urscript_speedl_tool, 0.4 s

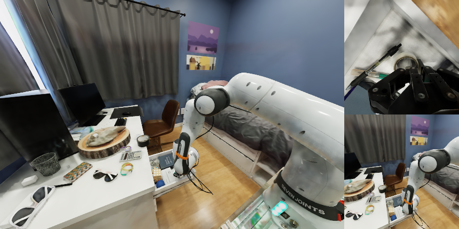R 42 757 528, 1 100 0, -47 0 -88, 9. Camera 523, -1 39 92, 100 1 0

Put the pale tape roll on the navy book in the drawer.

speedl(in_tool([0.016, -0.001, -0.109, 0.00, 0.00, 0.00]), a=5)
rq_move(254)
